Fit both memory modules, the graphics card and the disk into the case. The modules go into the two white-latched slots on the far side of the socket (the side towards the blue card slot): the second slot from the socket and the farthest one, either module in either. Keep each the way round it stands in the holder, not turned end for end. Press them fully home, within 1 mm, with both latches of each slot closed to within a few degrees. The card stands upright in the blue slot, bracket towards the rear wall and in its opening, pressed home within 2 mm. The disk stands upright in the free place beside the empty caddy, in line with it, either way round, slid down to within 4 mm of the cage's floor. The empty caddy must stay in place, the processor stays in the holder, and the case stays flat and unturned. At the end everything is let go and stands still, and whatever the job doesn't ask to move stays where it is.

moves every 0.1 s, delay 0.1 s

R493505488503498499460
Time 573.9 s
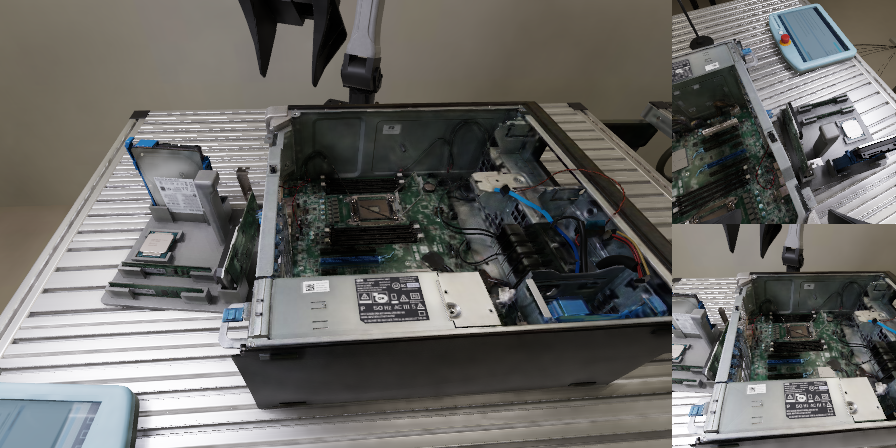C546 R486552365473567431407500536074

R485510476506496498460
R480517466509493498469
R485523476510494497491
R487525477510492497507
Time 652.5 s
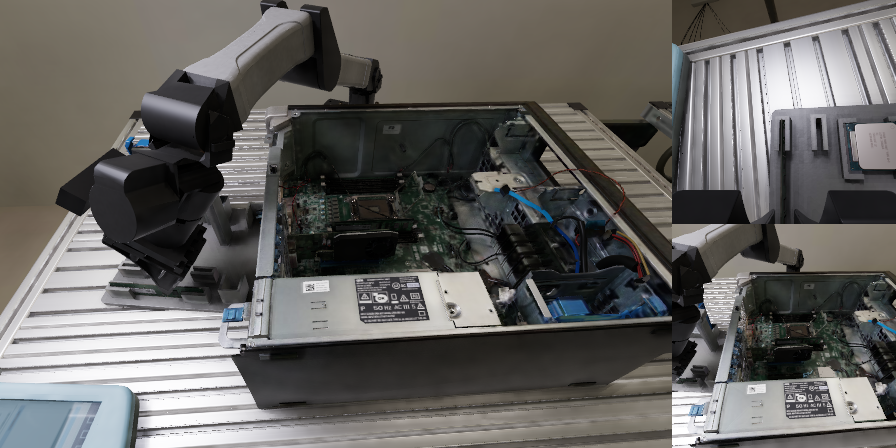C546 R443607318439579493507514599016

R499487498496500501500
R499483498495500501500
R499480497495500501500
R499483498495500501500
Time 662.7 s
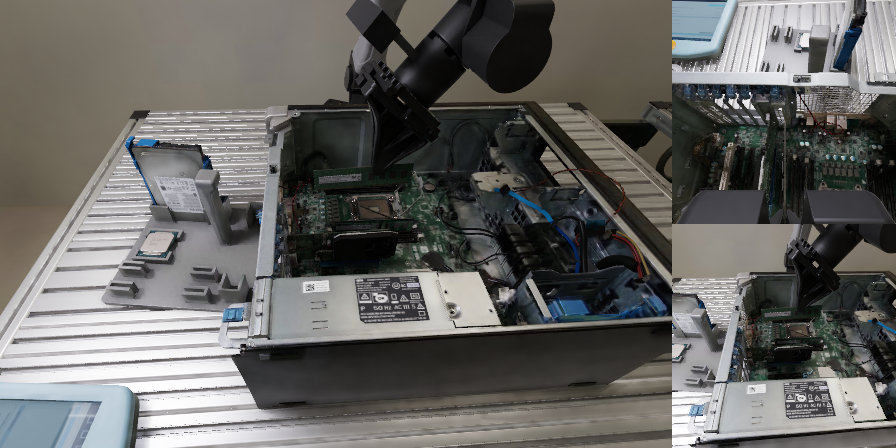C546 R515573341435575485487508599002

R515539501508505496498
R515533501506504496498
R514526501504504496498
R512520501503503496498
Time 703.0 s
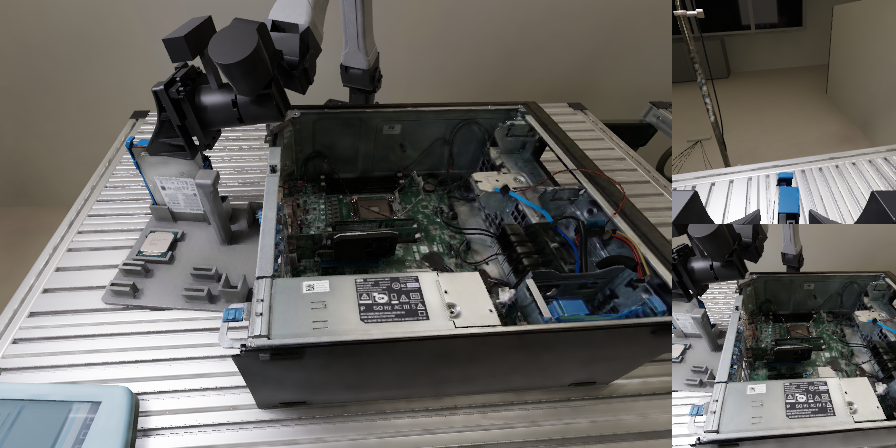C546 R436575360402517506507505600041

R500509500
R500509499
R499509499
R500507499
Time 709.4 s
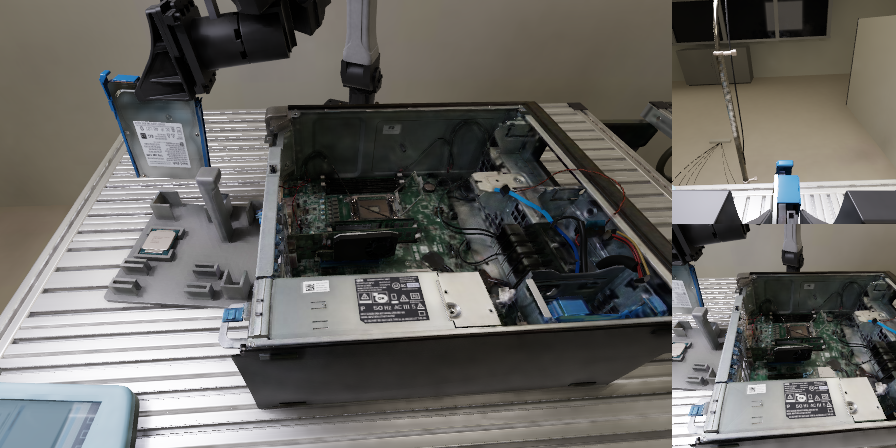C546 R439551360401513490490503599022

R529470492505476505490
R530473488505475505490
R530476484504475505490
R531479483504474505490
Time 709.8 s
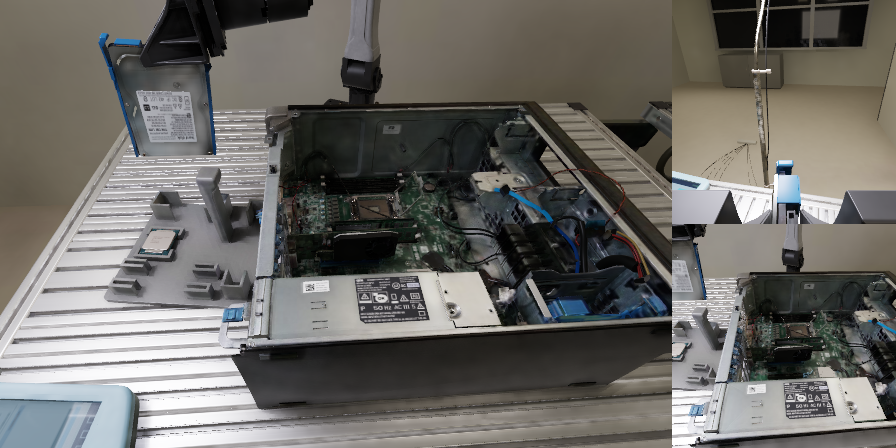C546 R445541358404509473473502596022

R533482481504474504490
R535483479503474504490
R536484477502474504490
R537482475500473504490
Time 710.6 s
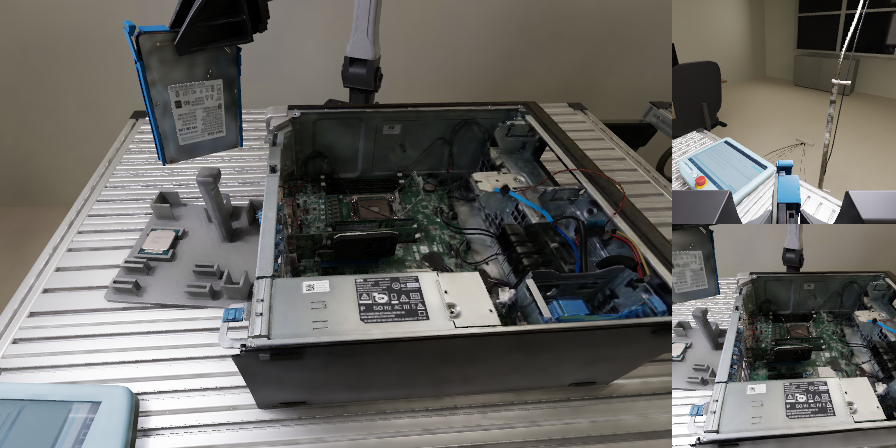C546 R461535345425509435434498575022

R544468478495473504490
R545465479494473504490
R546465480494473504490
R547466481494473504490
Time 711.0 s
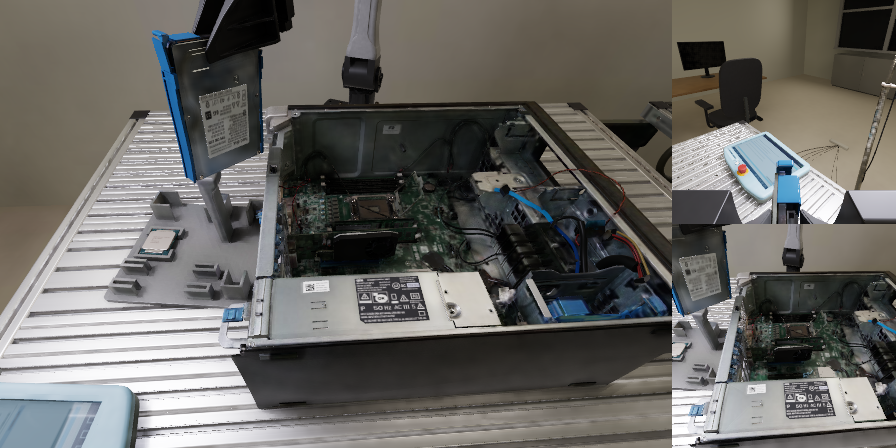C546 R469534339439510422421499561022

R547467482494473504490
R548469483494473503490
R548471484494473503490
R549473484494473503490
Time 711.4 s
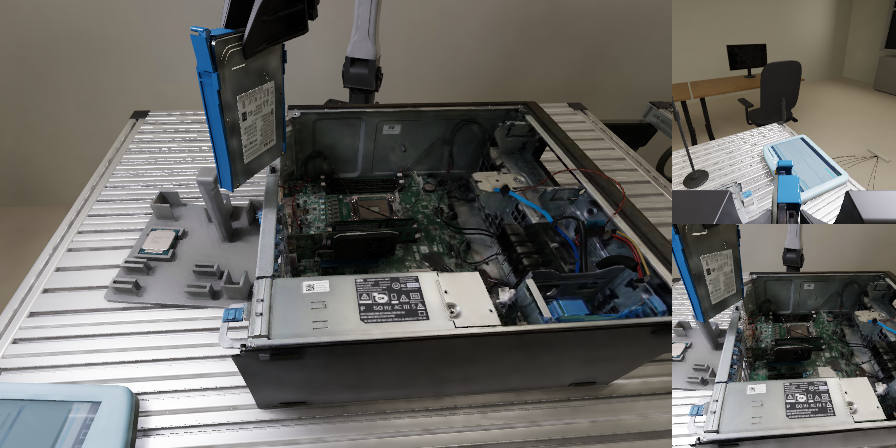C546 R479531333457509410410501543022

R549476485495473503490
R549479485495473503490
R549482484496473503490
R549486483497473503490
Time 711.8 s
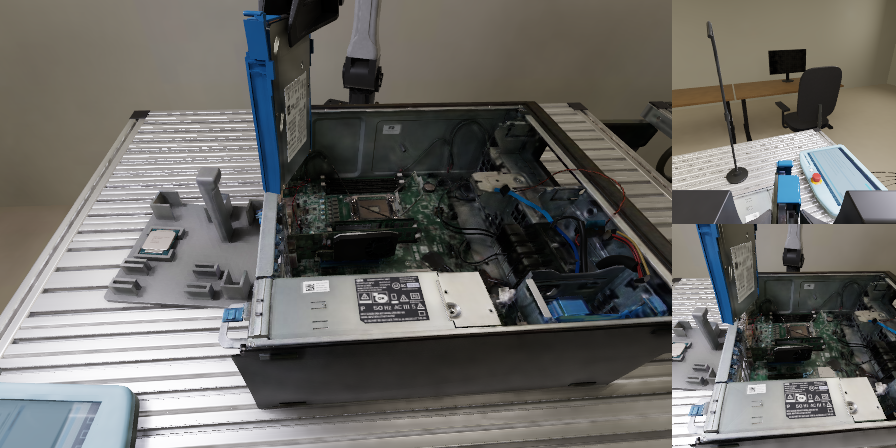C546 R491526328479506402402502521022

R549490483497472502490
R549492485498472502490
R548493486498472502490
R549490487497472502490
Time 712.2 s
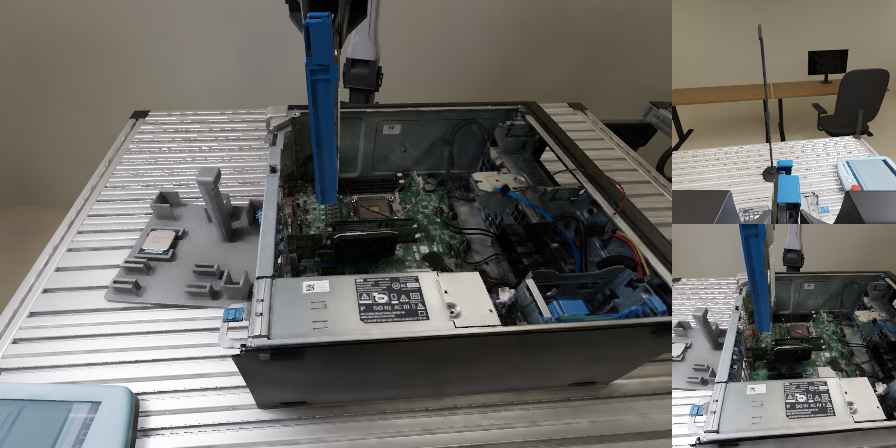C546 R501526324498506400400503502022

R549490489496472502490
R549491491496472502490
R549491492496472503490
R548490492495473503490
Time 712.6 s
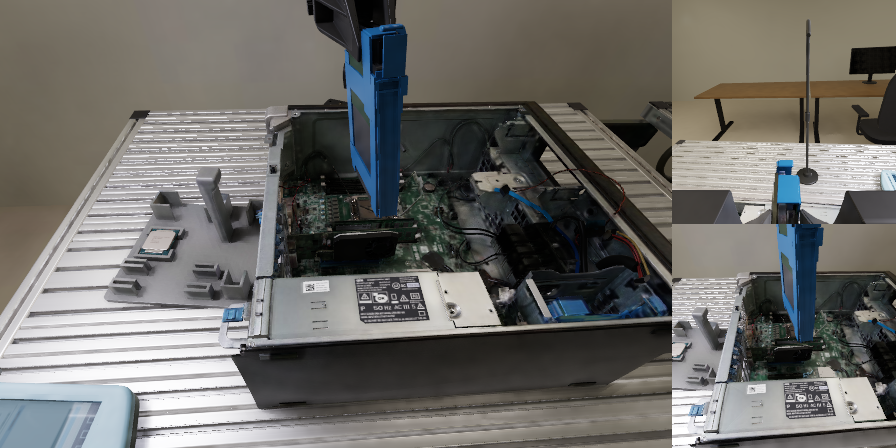C546 R511527320520507402402505480022

R548490494494473503490
R547490495494472503490
R546492496495472503490
R545493497494472503490
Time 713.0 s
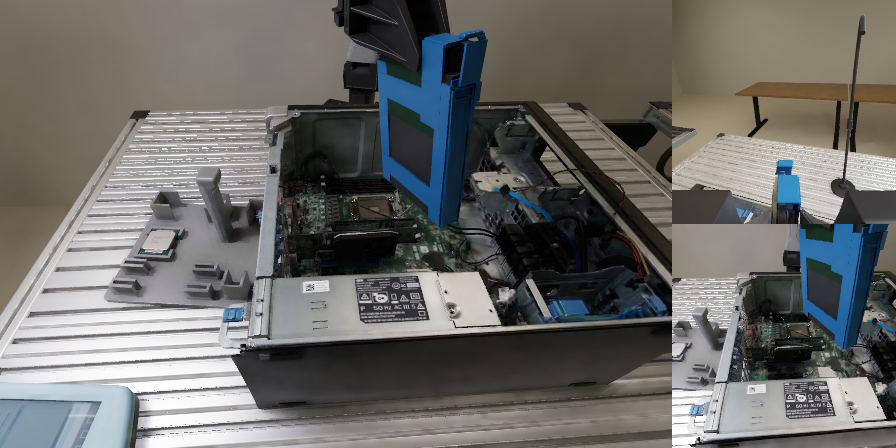C546 R521526316541505409409505459022

R545494499494473503490
R545495500494472503490
R544494501493472503490
R543494502493473503490
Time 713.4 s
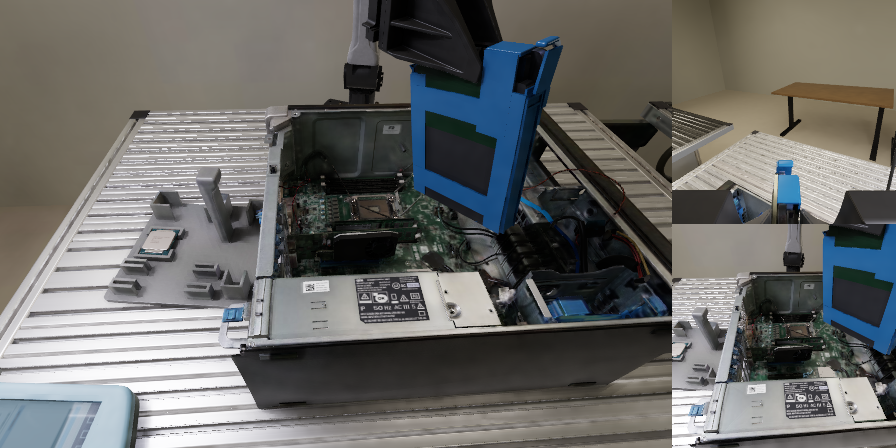C546 R531527313560503420420505441022

R542496504493473503490
R542498505492473503490
R538498505492474503490
R535499506493476503490
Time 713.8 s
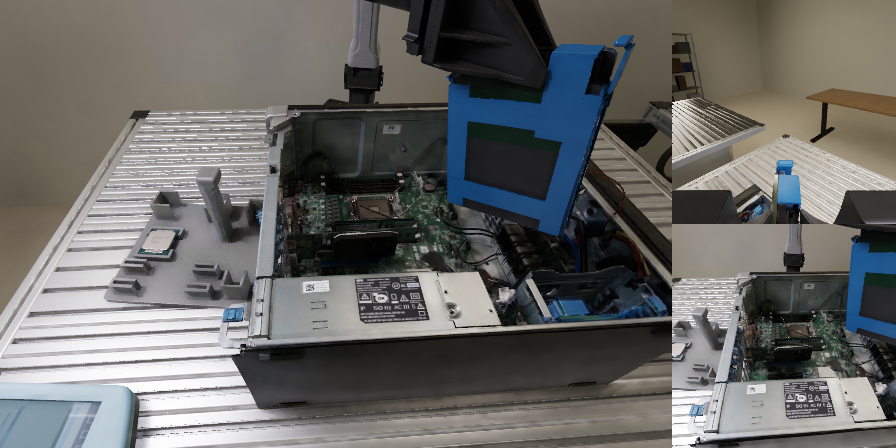C546 R542527311577500436436501423022

R532499507493478503490
R531499507492479502490
R530499507492479502490
R530501508493479502490
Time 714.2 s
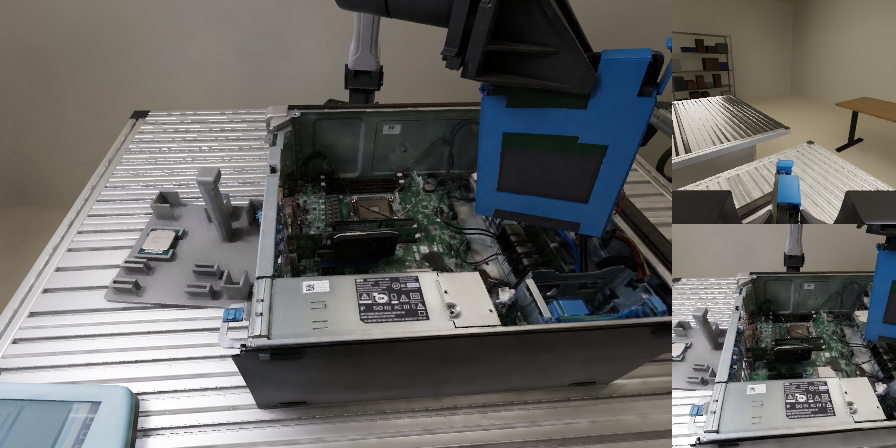C546 R548527310586498448448497414022

R528503508494480502490
R526503509495482502490
R525502509495483502490
R524501508495483502490
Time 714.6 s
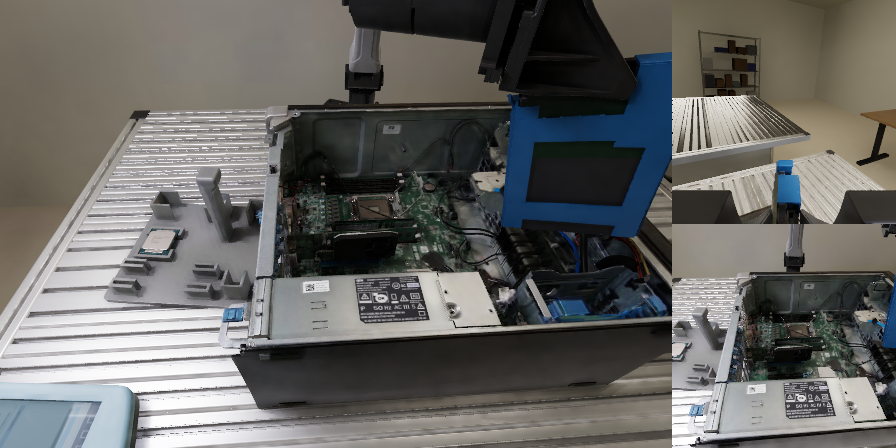C546 R555528310592497462462493408022

R523501508494484502490
R522503508494484502490
R521505509495485502490
R521506508496485502490
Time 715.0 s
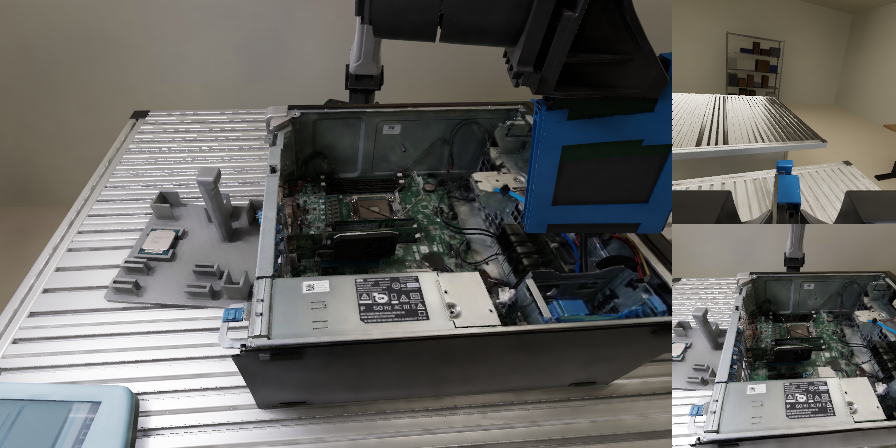C546 R559528311597497474474488404022

R519507505497486502490
R516507502498488502490
R513508499499490502490
R510509496499492501490
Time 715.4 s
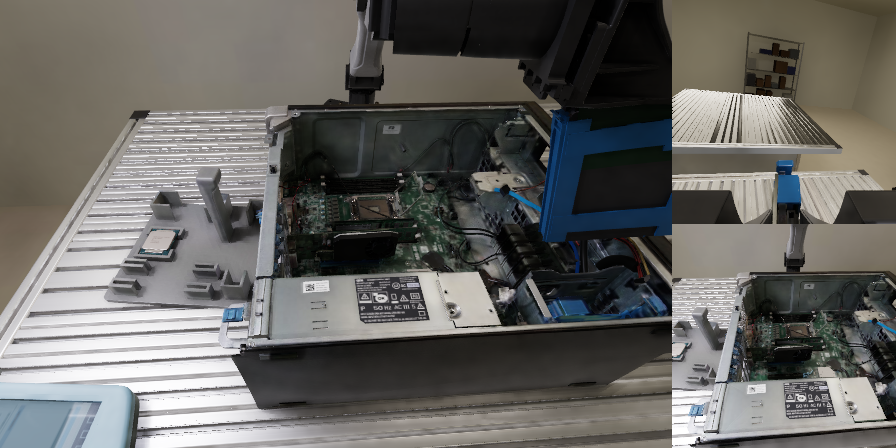C546 R563529310599498485484486402021

R509508498498493501490
R509509499500494501490
R509508500501494501490
R510507499500494501490
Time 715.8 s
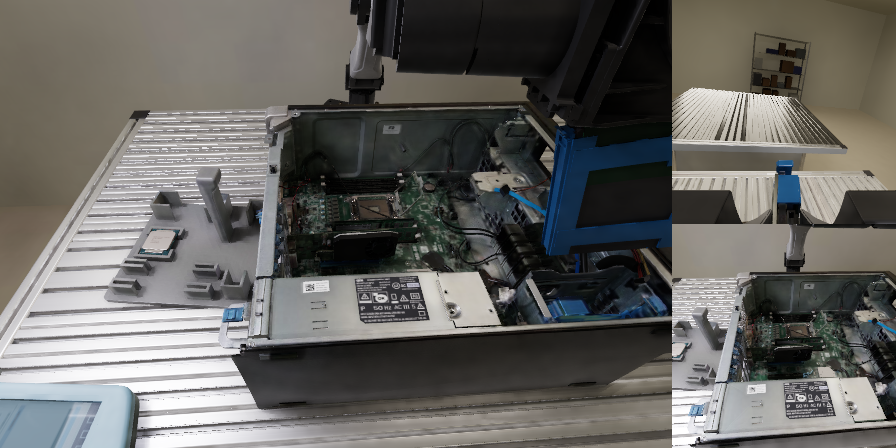C546 R564531307599498488487486402021

R510508498500494501490
R510511499501494501490
R510512499501494501490
R509510501501495501490
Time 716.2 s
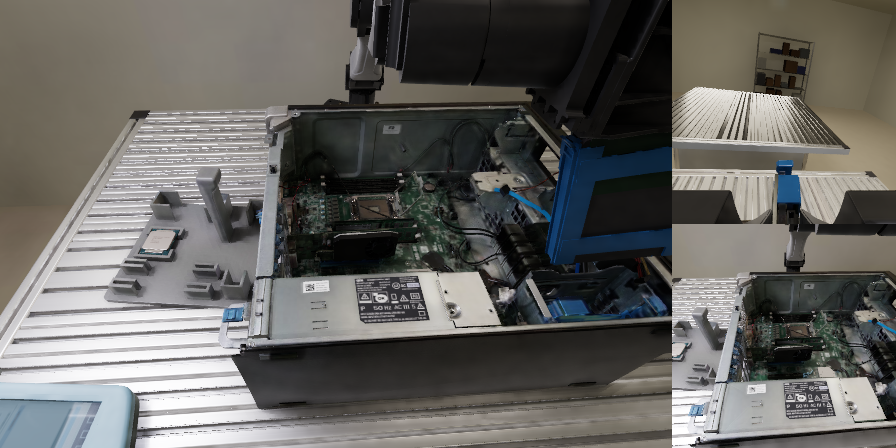C546 R564532306599498490489486402021

R509507502500495501490
R509504504499496501490
R509503504498496501490
R509503504497496500490
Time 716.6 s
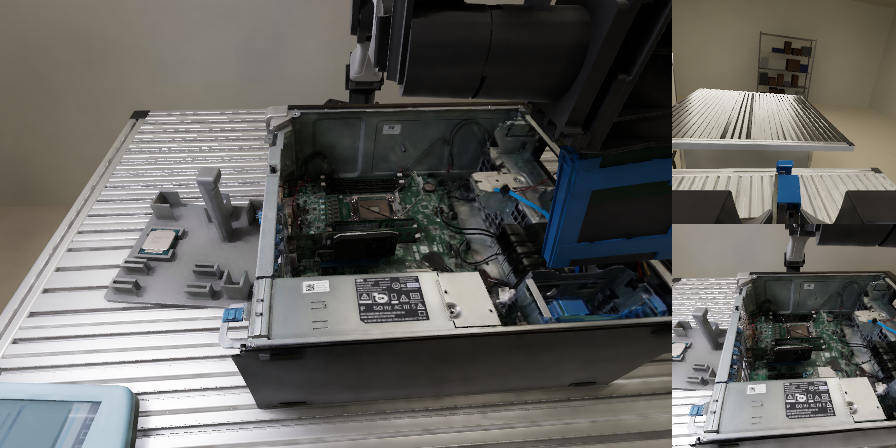C546 R564534305600499491491490401021

R508501504496496500490
R507503504499497500490
R504507503504498501490
R501507501503499500490
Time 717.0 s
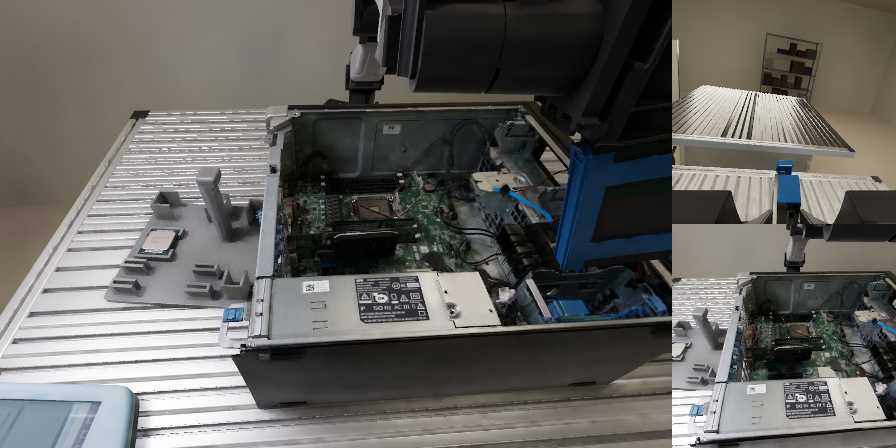C546 R566533306600499494493486401021

R499502499
R498498499
R499502500503501500490
R499503500503501500490
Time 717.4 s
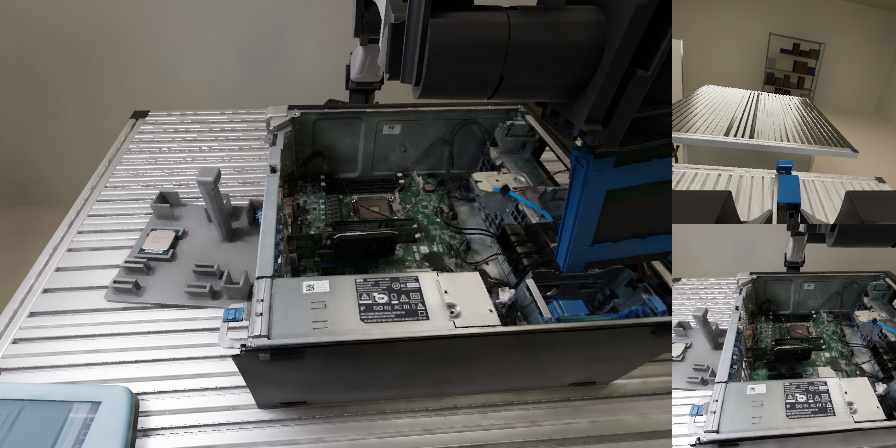C546 R567533306600499495495485401021

hold
R499498499
R499497499
R499496499
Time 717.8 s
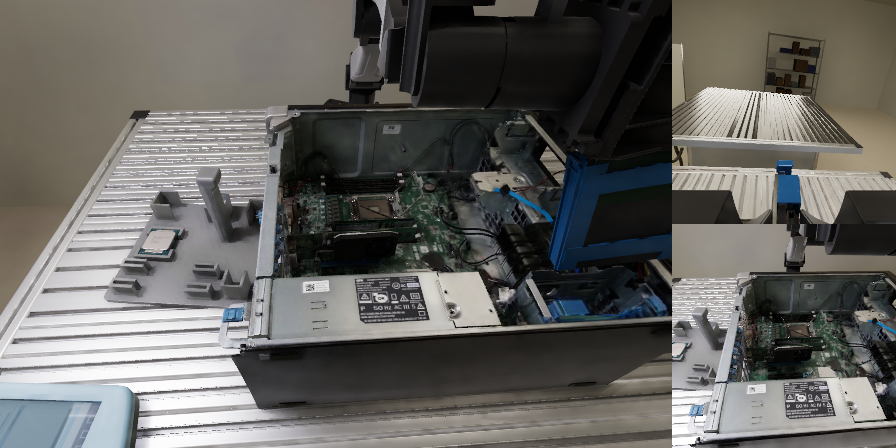C546 R567535306600499495495488401021

R499496499
R499496500
R499496500
R499497500
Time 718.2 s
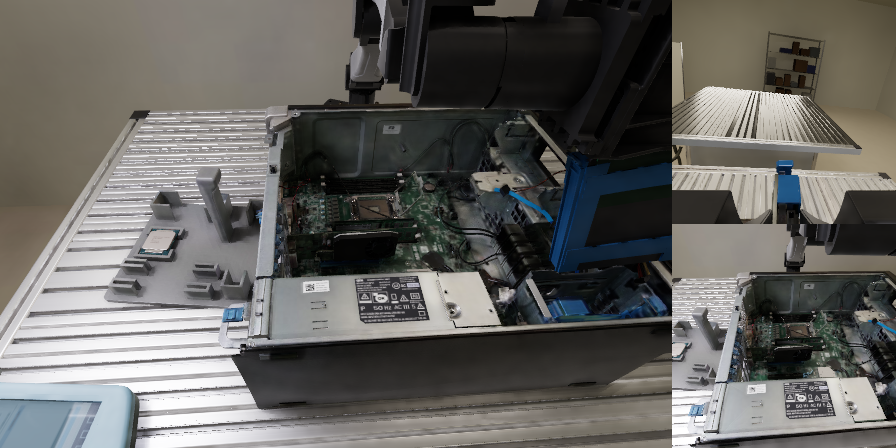C546 R567535306600499495495487401021

R499497500
R499497501
R500497501
R500500499501499500490
R500503496502498500490
R500506494503497501490
R501510492504496501490
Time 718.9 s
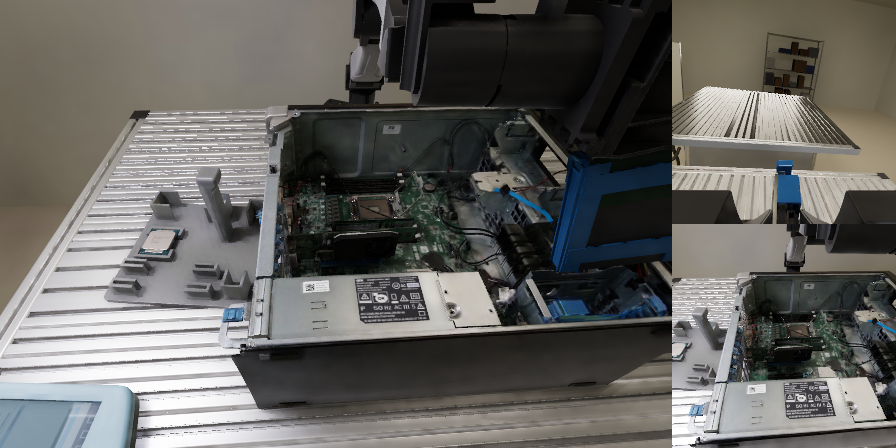C546 R567534306600499494494487401021

R501518493505496501490
R500525493505496501490
R500527495505496501490
R500525496505496501490
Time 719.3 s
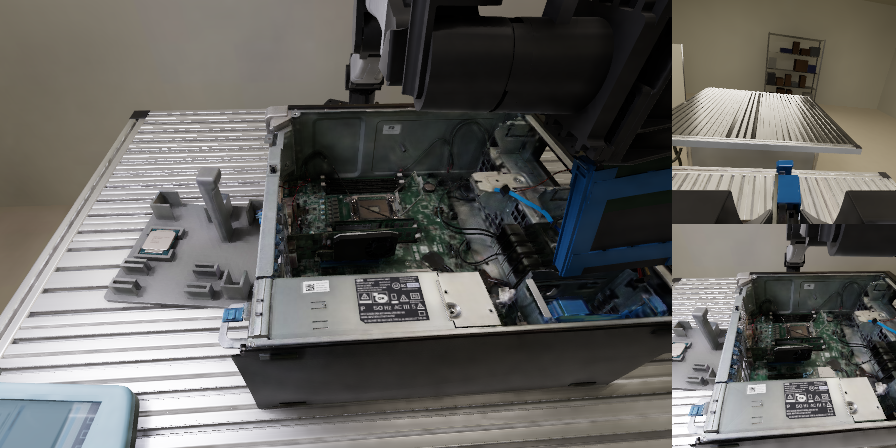C546 R567536304600499496495489401021

R500523497504496501490
R500522497503496501490
R499522497503496501490
R498521497502497501490
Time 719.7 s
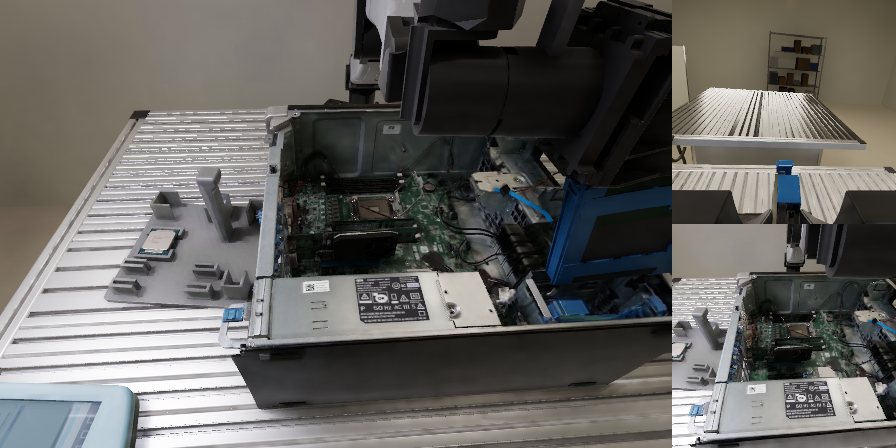C546 R567539303600499496496492400021

R497518497502497500490
R496516498
R494518497502498500490
R493520497504499500490
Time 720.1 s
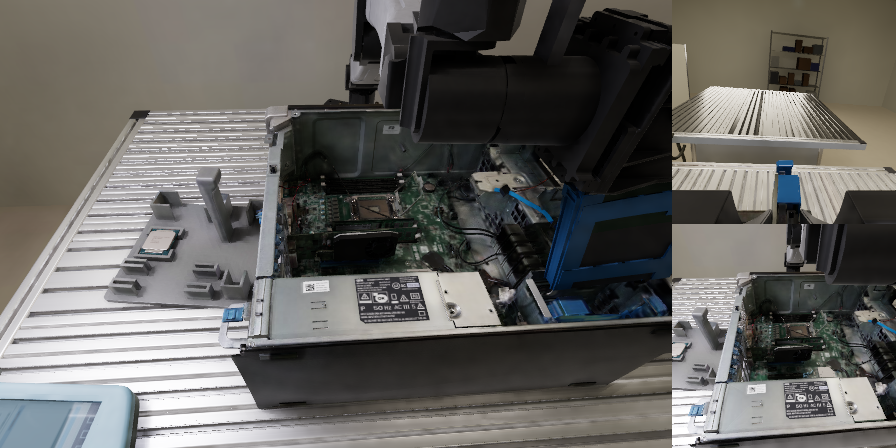C546 R567539303600499497497488401021

R493524497507499500490
R495524498508498500490
R497520498507498500490
R498522498507498500490
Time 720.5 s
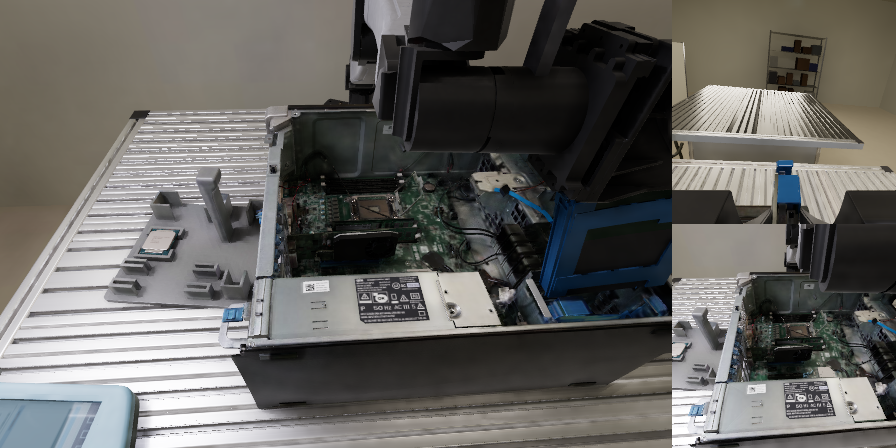C546 R566541302600499496496489401021

R499526498508497501490
R500529497509497501490
R500529497508498501490
R499527497507498501490
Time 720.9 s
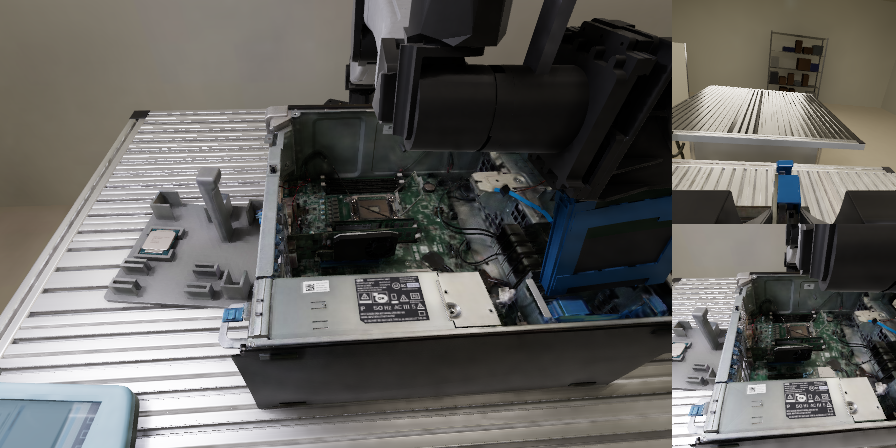C546 R566541302600499497497490401021

R499523497506498500490
R500521497504498500490
R499521497504498500490
R499522497506498500490
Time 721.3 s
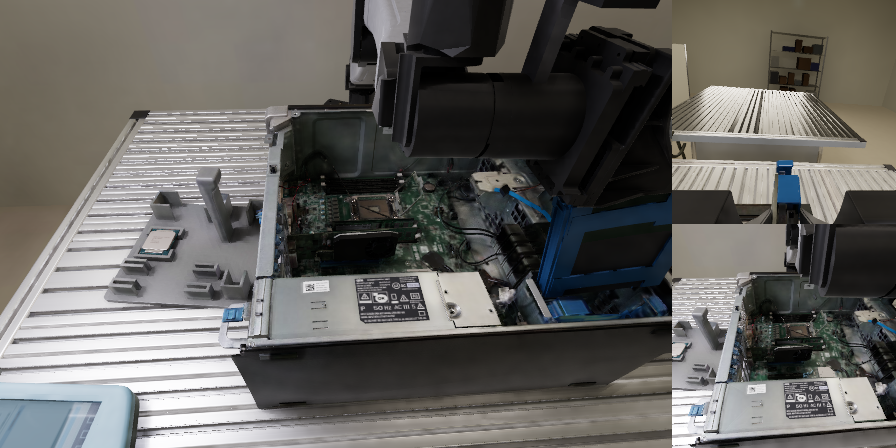C546 R566542302600499497497490401021

R499522498507498500490
R499517499506499500490
R499506500503499500490
hold
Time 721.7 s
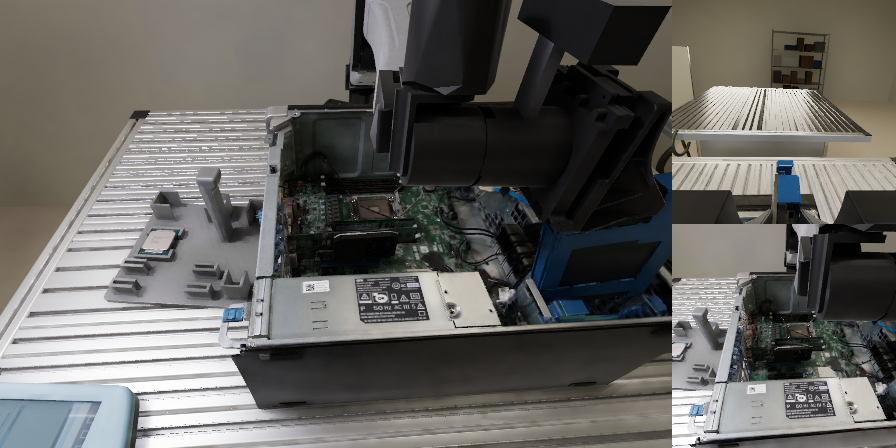C546 R566547302600500498498495400021

hold
hold
hold
R500501500500500500506
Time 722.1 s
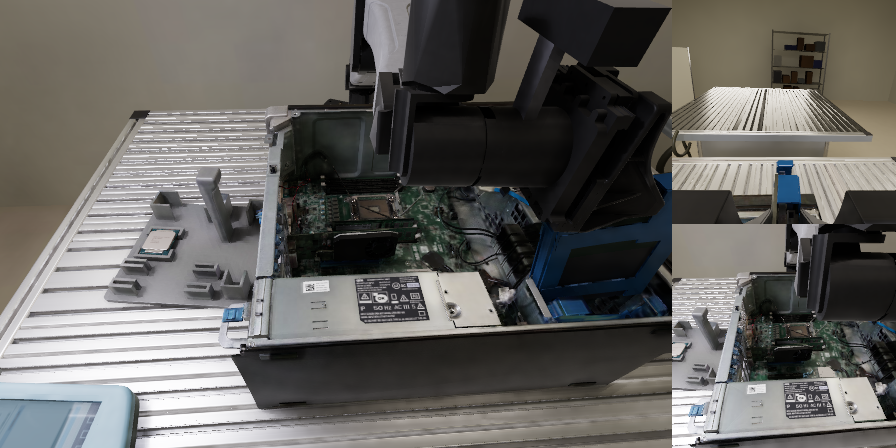C546 R566547302600500498498495400021

hold
hold
hold
hold
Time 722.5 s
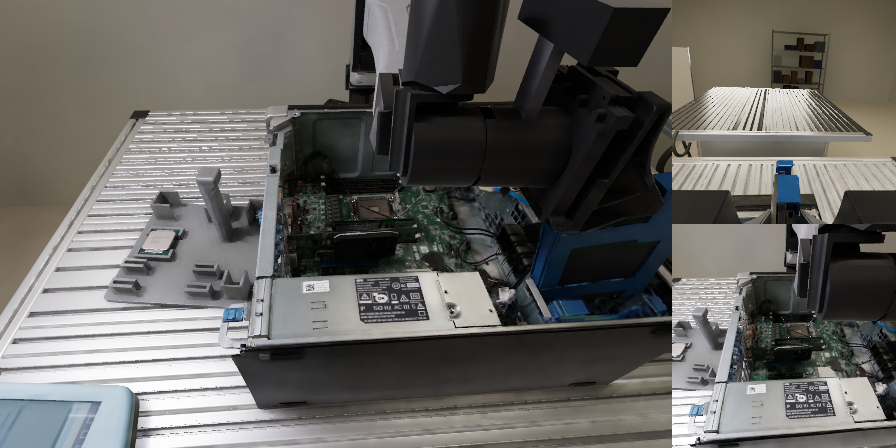C546 R566547302600499498498495400022

R503499501
R505498502500499500500
R507498503
R508497503499498500500
R509498502
R511498502500497500500
R514499502
R516500503500497500500
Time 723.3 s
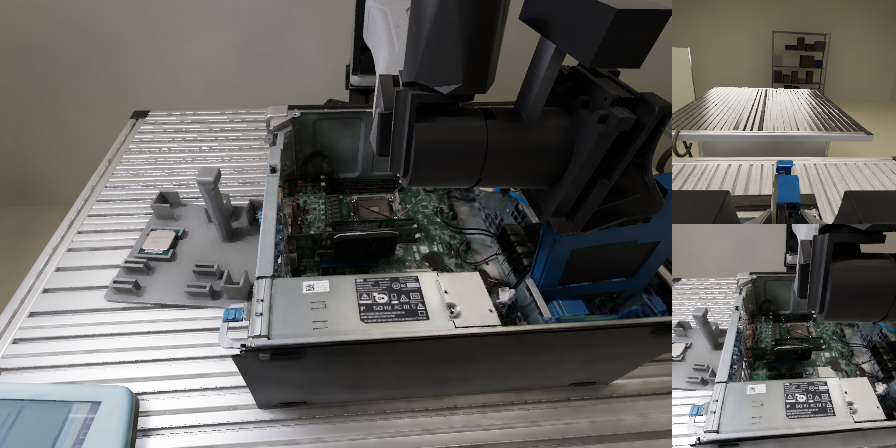C546 R566547301600500499499496400022

R518502503500497500500
R520504503501497500500
R521506503501496500500
R523507503501496500500
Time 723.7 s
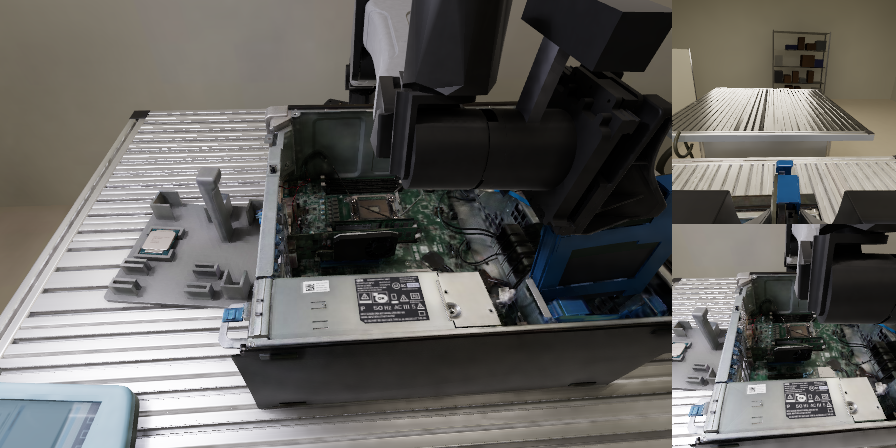C546 R566547301600500499499498400022

R524509503501496500500
R525511503501496500500
R524511503501497500500
R523512503501497500500
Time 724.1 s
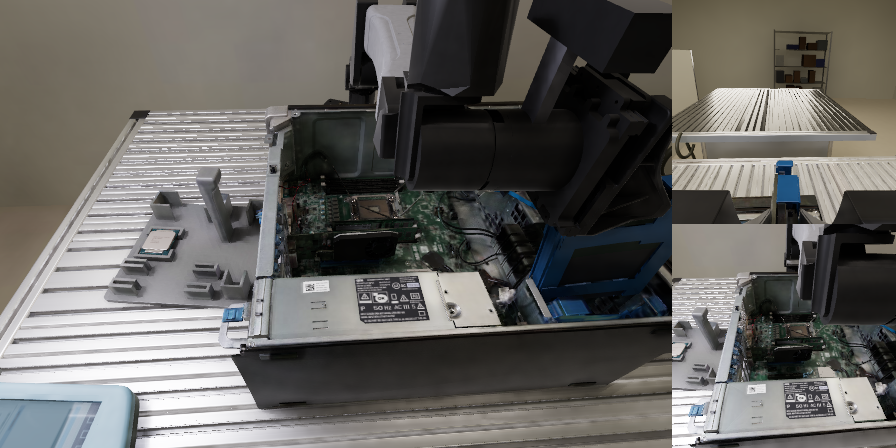C546 R566547301600500500500498400022

R523512503501497500500
R523512503501497500500
R523512503501497500500
R523512503501497500500
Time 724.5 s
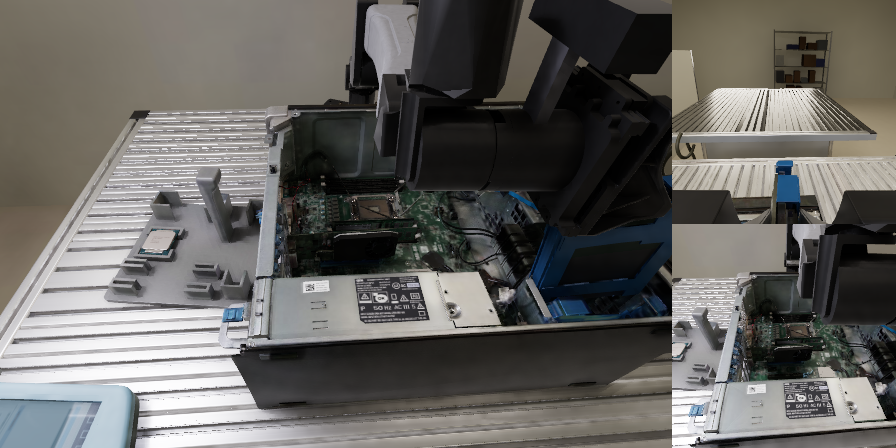C546 R566547301600500500500498400022

R523512503501497500500
R522511503500497500500
R522512503500497500500
R522512503501497500500
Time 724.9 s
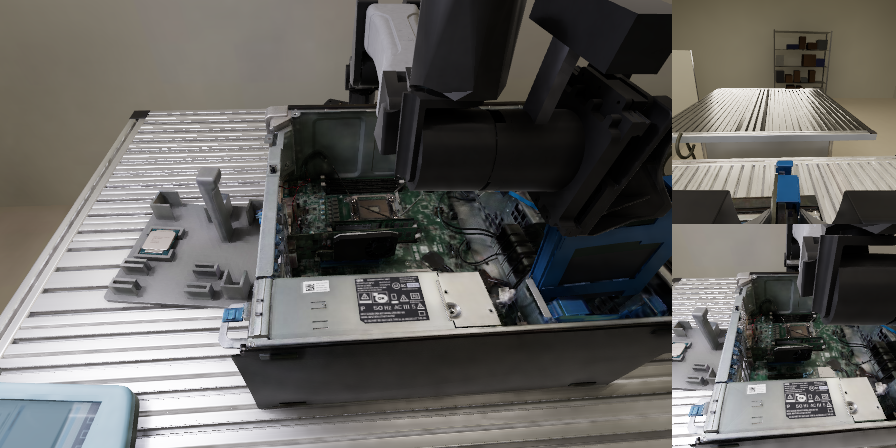C546 R566547301600500500500498400022

R522511503501497500500
R522512503501497500500
R522511503501497500500
R522512503501497500500
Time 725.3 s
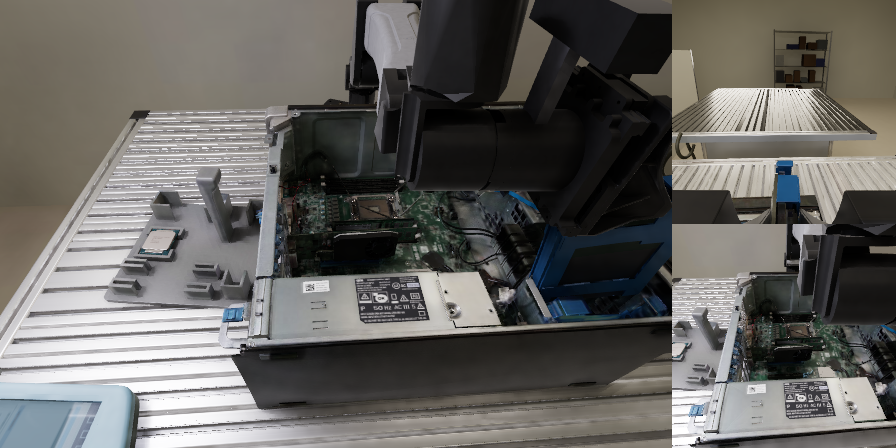C546 R566547301600500500500498400022

R500500500500500500500
hold
hold
R502501500
